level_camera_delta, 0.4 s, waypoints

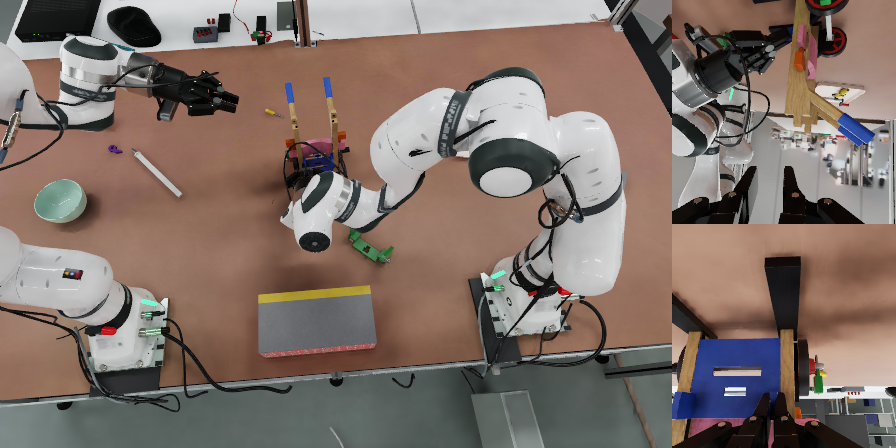R -100 957 624, -13 48 87, -99 1 -15, 7. L -259 720 655, 93 34 -11, 8 10 99, 25. Camera 1050, -1 91 42, 100 1 0

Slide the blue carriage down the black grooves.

R499500499499499500493 L500500500500500500500
